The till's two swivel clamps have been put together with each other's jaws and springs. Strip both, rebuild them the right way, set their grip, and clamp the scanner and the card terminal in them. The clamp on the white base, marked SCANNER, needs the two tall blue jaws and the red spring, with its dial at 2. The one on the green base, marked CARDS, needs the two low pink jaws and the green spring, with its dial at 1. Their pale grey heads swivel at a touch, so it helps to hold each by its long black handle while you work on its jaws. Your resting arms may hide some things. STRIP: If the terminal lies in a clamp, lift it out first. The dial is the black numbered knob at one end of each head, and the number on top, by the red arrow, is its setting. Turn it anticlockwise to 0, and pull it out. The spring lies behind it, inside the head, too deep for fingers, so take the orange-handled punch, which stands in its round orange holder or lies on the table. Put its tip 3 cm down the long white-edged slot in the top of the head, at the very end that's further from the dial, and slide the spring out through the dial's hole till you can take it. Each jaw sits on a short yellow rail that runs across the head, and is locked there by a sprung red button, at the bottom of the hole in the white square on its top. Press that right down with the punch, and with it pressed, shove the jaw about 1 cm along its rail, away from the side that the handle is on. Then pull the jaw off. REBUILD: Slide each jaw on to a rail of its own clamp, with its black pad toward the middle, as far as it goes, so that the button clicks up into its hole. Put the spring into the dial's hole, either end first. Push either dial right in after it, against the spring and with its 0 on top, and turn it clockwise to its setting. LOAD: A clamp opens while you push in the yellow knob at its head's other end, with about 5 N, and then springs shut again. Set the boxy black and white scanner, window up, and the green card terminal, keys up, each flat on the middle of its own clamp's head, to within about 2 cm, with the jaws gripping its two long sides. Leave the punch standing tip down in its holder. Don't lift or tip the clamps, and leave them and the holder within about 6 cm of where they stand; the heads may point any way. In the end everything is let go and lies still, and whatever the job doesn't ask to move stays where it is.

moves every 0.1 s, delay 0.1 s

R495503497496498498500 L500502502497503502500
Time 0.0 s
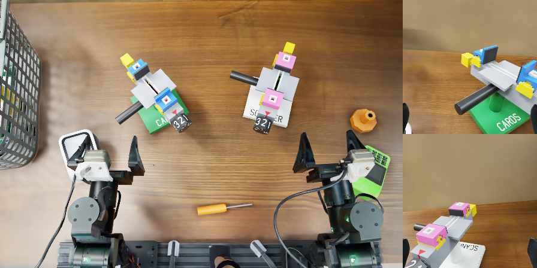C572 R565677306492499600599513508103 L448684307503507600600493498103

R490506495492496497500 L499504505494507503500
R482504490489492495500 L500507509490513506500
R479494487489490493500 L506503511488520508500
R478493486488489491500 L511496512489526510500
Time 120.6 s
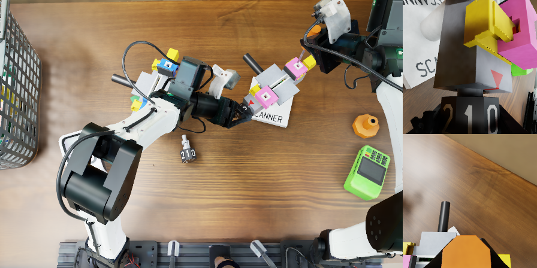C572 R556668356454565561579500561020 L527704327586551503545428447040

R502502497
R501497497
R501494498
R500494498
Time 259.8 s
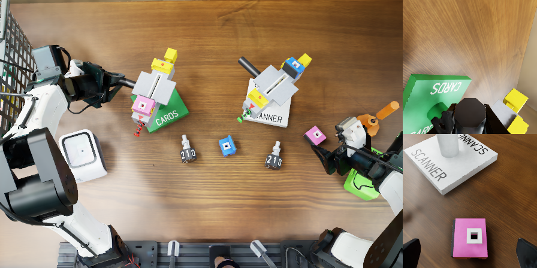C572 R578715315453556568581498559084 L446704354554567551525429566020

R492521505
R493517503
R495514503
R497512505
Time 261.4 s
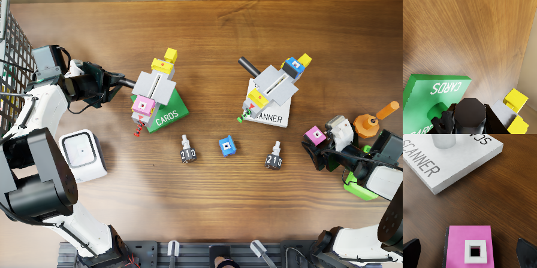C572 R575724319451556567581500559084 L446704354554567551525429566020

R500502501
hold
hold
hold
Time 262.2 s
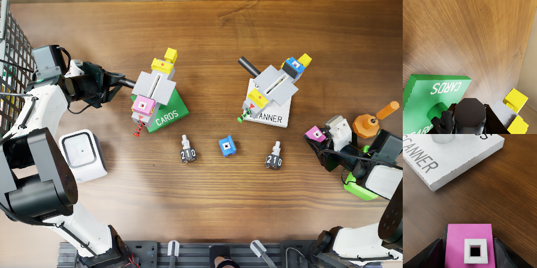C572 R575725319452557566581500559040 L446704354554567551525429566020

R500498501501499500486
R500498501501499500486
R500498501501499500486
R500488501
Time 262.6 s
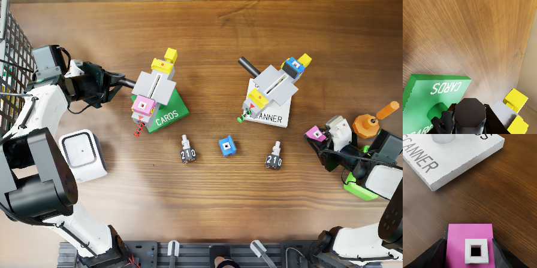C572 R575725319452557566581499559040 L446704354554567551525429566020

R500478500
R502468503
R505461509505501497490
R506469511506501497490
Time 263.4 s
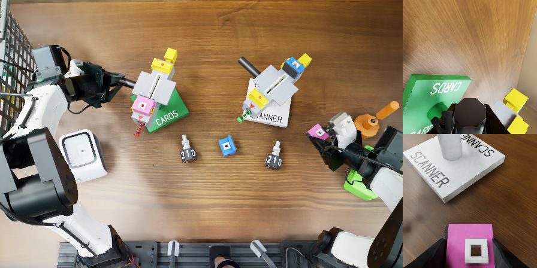C572 R574717317451558565580501559040 L446704354554567551525429566020

R504491506
R503492505
R502494504
R501496502
hold
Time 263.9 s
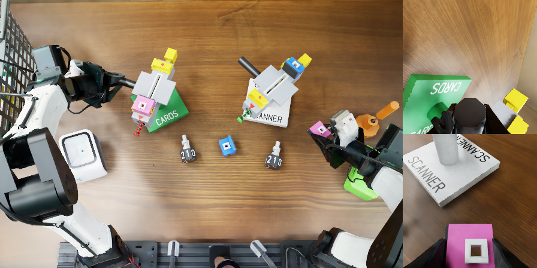C572 R574715319452557567581499559040 L446704354554567551525429566020

hold
hold
hold
R497488496500497500490
R494477493500494500490
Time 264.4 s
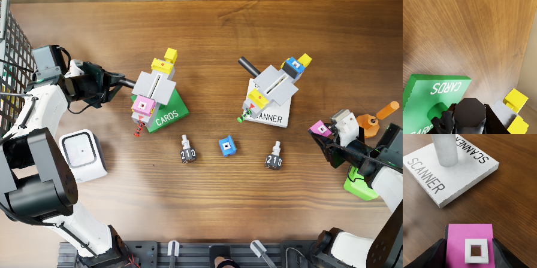C572 R574715318451558565581502559040 L446704354554567551525429566020

R483459496503490498490
R473448500506487497490
R460448505506486497490
R453453508505487498490
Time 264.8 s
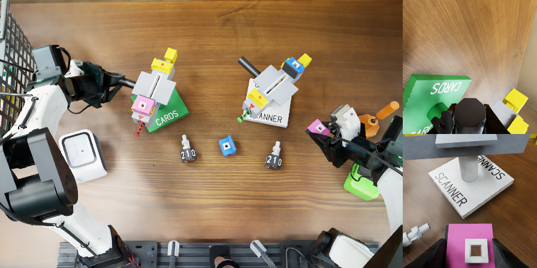C572 R566699317444557560573500568040 L446704354554567551525429566020

R448462510501490499490
R448468512498493500490
R455476514497496500490
R463483514496499499490
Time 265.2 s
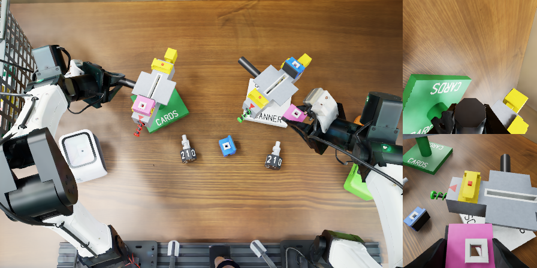C572 R547685320435555552561497579040 L446704354554567551525429566020

R467489515496500499490
R480497513496502498490
R479498515497501498490
R474497518498500498490
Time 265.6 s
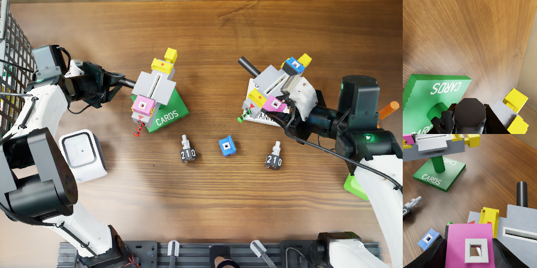C572 R535680323432556548558499582040 L446704354554567551525429566020

R465494520499498498490
R477498516
R477500517499500498490
R472500519499500498490
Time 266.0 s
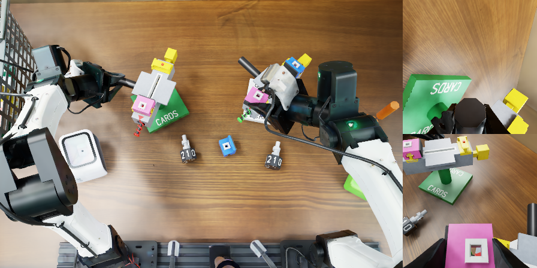C572 R527677327431556545555500584040 L446704354554567551525429566020

R464499522499498498490
R475501517
R476503519500499498490
R471504521500498498490
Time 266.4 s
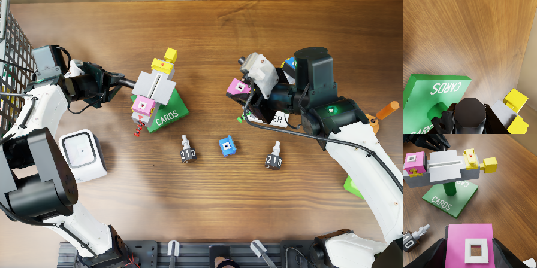C572 R517675331429556542551500586040 L446704354554567551525429566020

R462505524500496498490
R473507518
R475510520501498498490
R472511523501497498490
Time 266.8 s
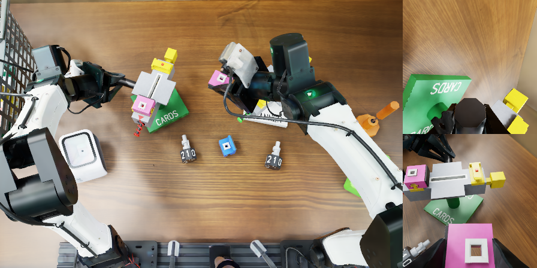C572 R507675336427557538546500589040 L446704354554567551525429566020

R464514527501495498490
R474515519500497498490
R477520519500496498490
R476523522501494498490
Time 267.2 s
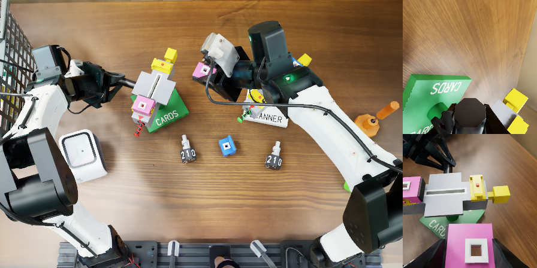C572 R497678344425557534541501591040 L446704354554567551525429566020

R474526523502493498490
R476530515501493498490
R479527510501494499490
R484519507502496500490
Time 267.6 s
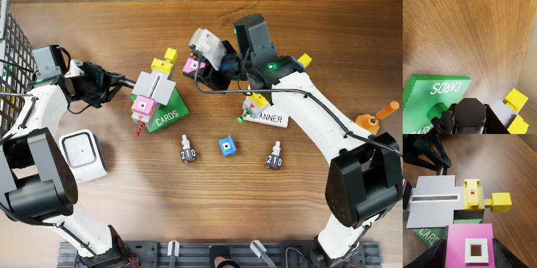C572 R492684349424558530537501593040 L446704354554567551525429566020

R485518505502497499490
R486518504
R487519504
R489519505
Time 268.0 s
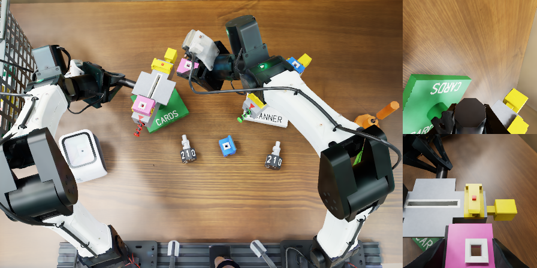C572 R488687349423557529535500594040 L446704354554567551525429566020

R490518506
R490517506
R489516506
R489515506
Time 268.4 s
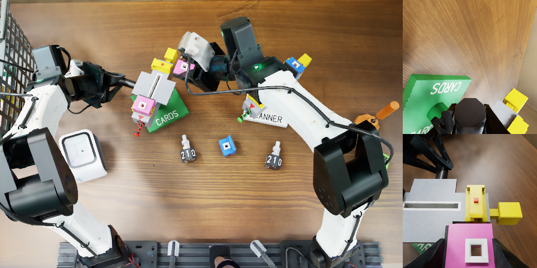C572 R486689350422556528534500594040 L446704354554567551525429566020

R489514507
R492513506
R495513505
R497513505
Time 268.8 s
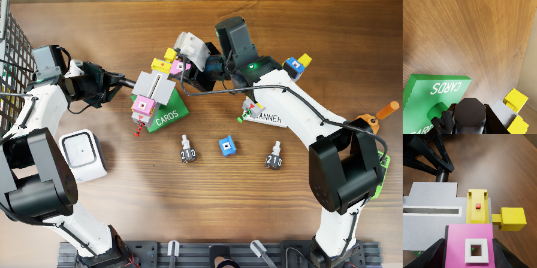C572 R484689351422556528533500594040 L446704354554567551525429566020

R497512505
R497512505
R497512505
R498511503
R498507502
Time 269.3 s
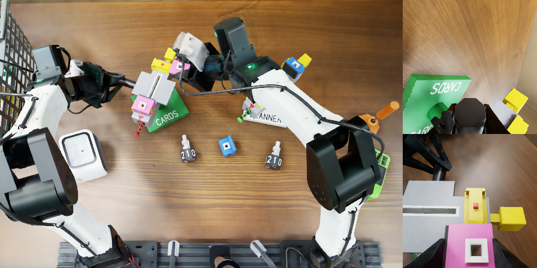C572 R484692351423557528534499594040 L446704354554567551525429566020

R499502501
hold
hold
hold
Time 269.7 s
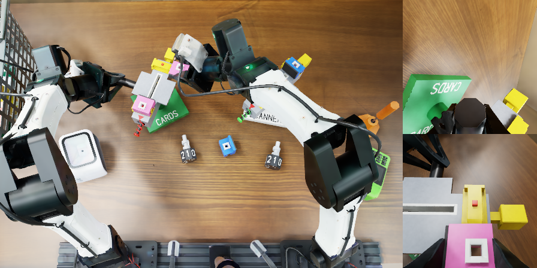C572 R484693352424558529535499594040 L446704354554567551525429566020

hold
R498500501
R496500501
R495501501
R495501501
R495502501
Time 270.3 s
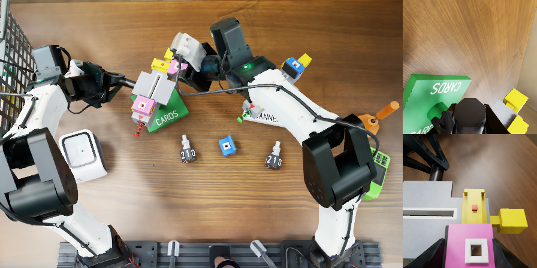C572 R483692352424558529535499594040 L446704354554567551525429566020

R494501502
R494501501
R494501501
R495501501
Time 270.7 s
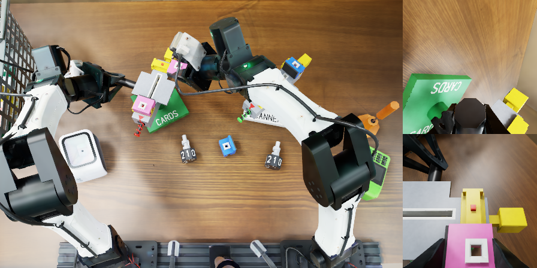C572 R483692353424558529535499594040 L446704354554567550525430566020

R495501501
R495501501
R495501500
R494501500
R495501500
R495501500
R495501500
R495501500
R495501500
R495501500
R495502500
R495503499
R495504499
R496505498
R496506498
R496506498
R496506498
R496506498
R496506498
R496505498
R496506498
R496505498
R496505498
R496506498
R496505498
R496505498
R496506498
R496506498
R495507497
R495508497
R495509496
R495509496
R496509496
R496509496
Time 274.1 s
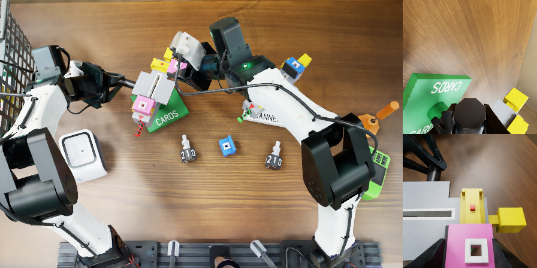C572 R483692353424558529535499594040 L446704354554567550524430567020

R496509496
R496509496
R496509496
R496509496
R496509496
R496509496
R496509496
R496509496
R496509496
R496509496
R495510495
R495511495
R495512495
R495513494
R495512494
R496512494
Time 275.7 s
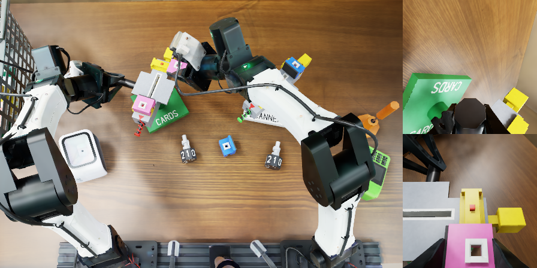C572 R482692353424557530535499593040 L446705354554567550524430567020

R495512493
R496512493
R496512493
R495512493
R495512493
R495512493
R496512493
R495512493
R495512493
R495512493
R495512493
R501509494
R507505495500500500490
R511503494500499500490
R513499492
R515497491
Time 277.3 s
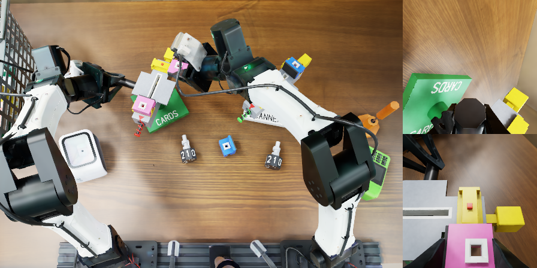C572 R483694353424557530536498593040 L446704354555567550525430566020

R511497492
R506495493
R505494494
R503494496
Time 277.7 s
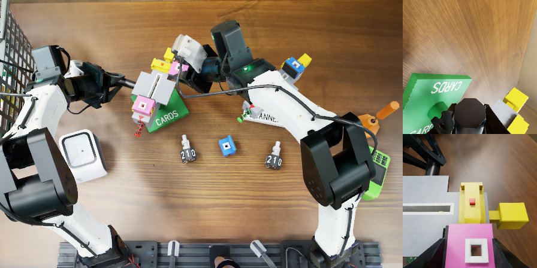C572 R483694353424557530535499594040 L446704354555567550525430566020

R501495498
R500495498
R501495498
R501495498
R501495499
R501495499
R501495499
R502497498
R502497498
R502496498
R502497498
R502497498
R502497499
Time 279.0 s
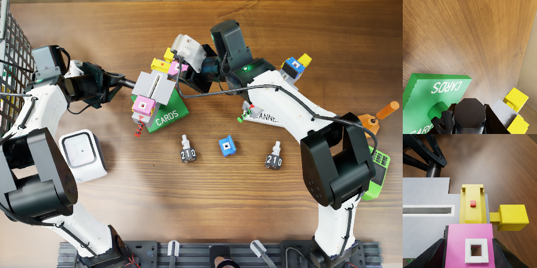C572 R483694352423557529535499594040 L446704354555567550525430566020

R502497499
R502497499
R501497499
R501498499
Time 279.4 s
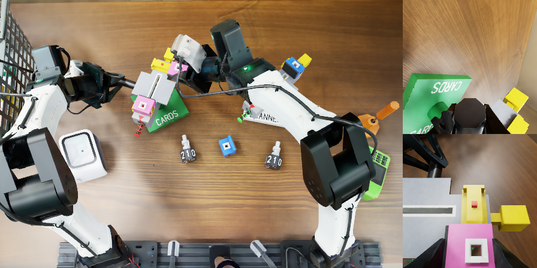C572 R483694352423557529535499594040 L446704354555567550525430566020

hold
hold
hold
R501502499
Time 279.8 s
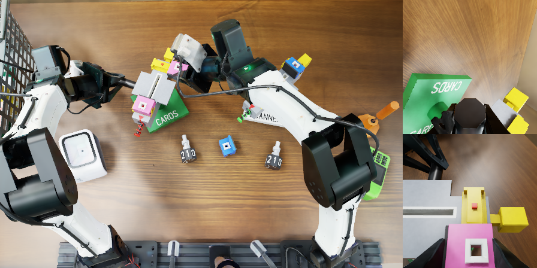C572 R483693352423557529534498594040 L446704354555567550525430566020

R500502499
R500502499
R501502499
R501502500
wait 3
R498501500
R496502501
R495502502
R494502503
R494502503
R494502503
R494502503
R494502503
R495502503
R497502504
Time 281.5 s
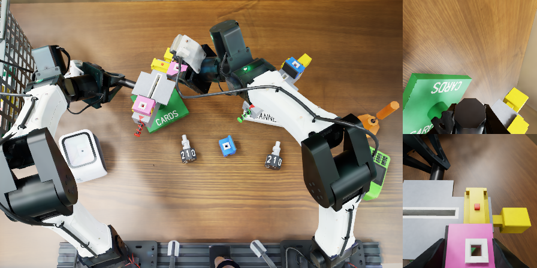C572 R482693352423557529534498594040 L446704354555567550525430566020

R497502504
R498502503
R499501501
hold
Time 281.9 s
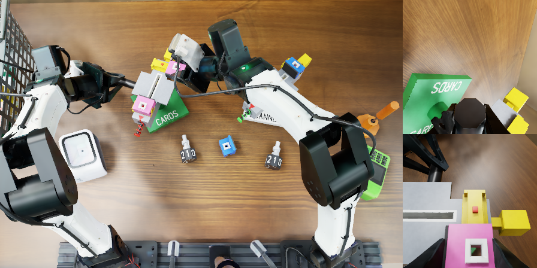C572 R482693353423557529535498594040 L446704354555567550525430566020

hold
R496501502
R491501504
R487501505
R487501505
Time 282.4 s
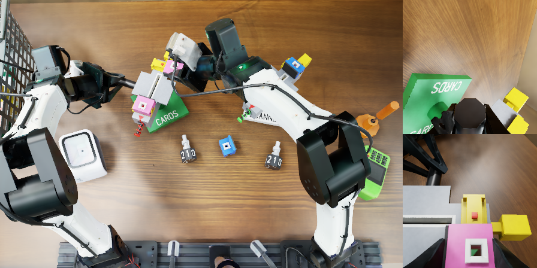C572 R479693354423557529534498594040 L446704354555567550525430566020

R488501504
R489501504
R488501504
R487501505
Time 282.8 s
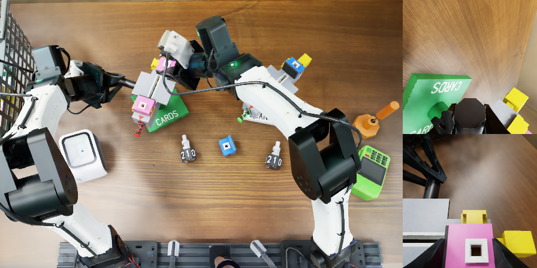C572 R474693355423556529534498594040 L446704354555567550525430566020

R487501505
R488501504
R491501503
R492501503
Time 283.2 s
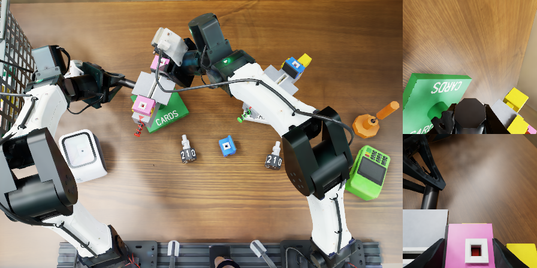C572 R472694356423558528535500594040 L446704354554567550525430567020

R492502502
R493502502
R493502502
R492502502
R492502502
R493502502
R493502502
R495502501
R498502500
R499502500
R502502499
R505502497
R506503497
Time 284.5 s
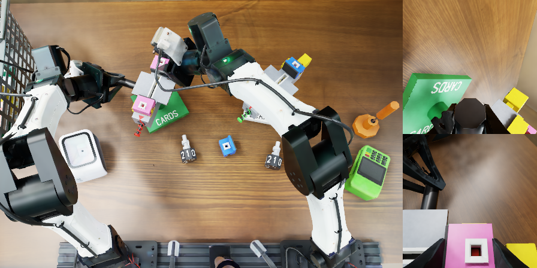C572 R472694356423557528534500594040 L446704354554567550525430567020

R506502497
R506502497
R505502497
R505502497
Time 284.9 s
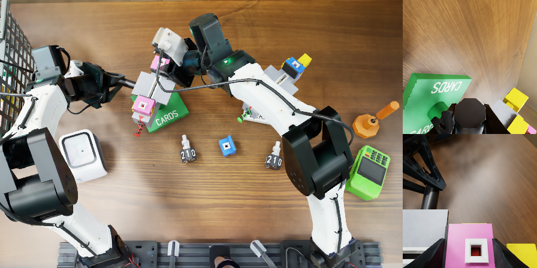C572 R472694356423557528534500594040 L446704354555567550525430567020

R505502497
R505502497
R505502498
R505502497
R505502497
R505502497
R505502497
R505502497
R505502498
R502502499
R498502500
R498502500501500499522
R498502500501500499522
R498502500500499499515
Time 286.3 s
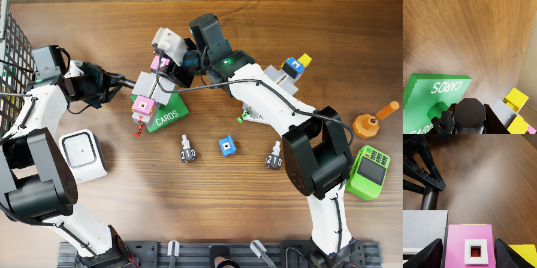C572 R472693356423557529534499594060 L446704354555567550525430567020

hold
R500502501
R501504500
R501505500
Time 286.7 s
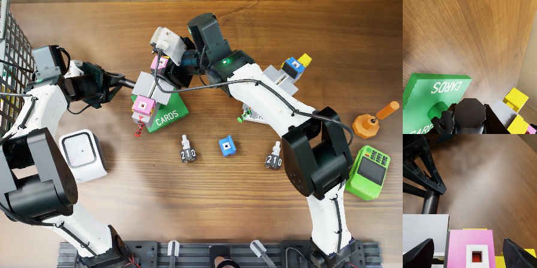C572 R471693356423557529534499594061 L446704354555567550525430567020

R501504500
R505493499
R510482497
R516469493501503501500
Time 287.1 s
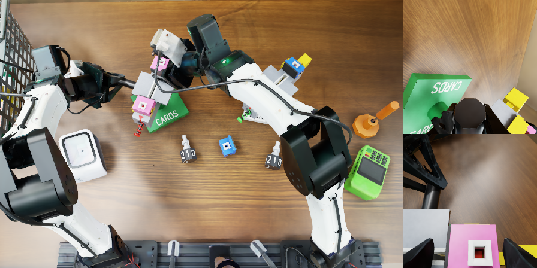C572 R472695355424559527534501594061 L446704354555567550525430567020

R521454489503505503500
R520454490504505503500
R526461483503510503517
R531478475500515501517
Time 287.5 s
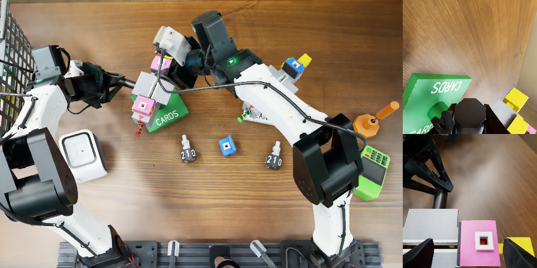C572 R476685352424557531536498593069 L446704354555567550525430567020

R532488472498517500508
R533490472499518501500 L499501498500497500500
R532492469500517502500 L499501495500494500500
R533497465499516501500 L498501492500491500500
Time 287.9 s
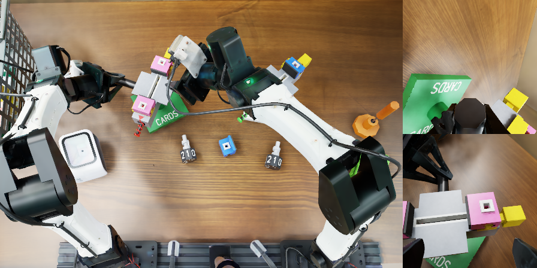C572 R486684342430558543551498586077 L446704354553566553524429566020

R534501465499516501500 L497502487498487499500
R534504466500516501500 L496502485498485499500
R534506467500516502500 L496502483497483499500
R533510468499516501500 L497502483497482499500
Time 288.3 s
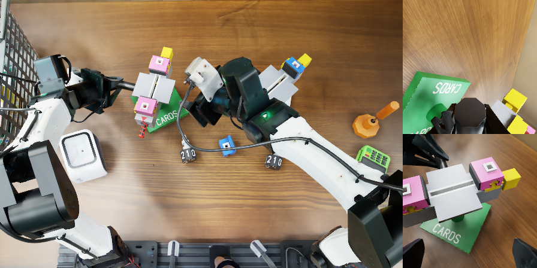C572 R494686331435558550560498580077 L445704351546566559515428568020

R533513469499516501500 L497502482497482499500
R533516469500516502500 L498502482497482499500
R533519470500516502500 L499502482498482499500
R533522471500517501500 L500502481498481498500
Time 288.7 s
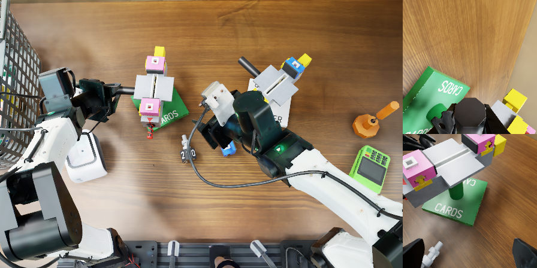C572 R502691321442557558570498572077 L444704347534566567503429570020

R532523472499517501500 L500502481498481498500
R531526475500519501500 L501502482498482498500
R530529477500520502500 L501502483498483498500
R530532479500520502500 L502502483498483498500
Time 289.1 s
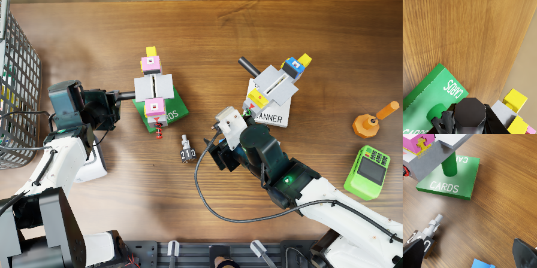C572 R509699312450558565578498562077 L444704342521567571489429570020

R528536484500523502500 L502502484499484498500
R525539489500526502500 L502502486499485499500
R521530494499522501500 L502502490499490499500
R521527498498520499500 L501502493499495499500
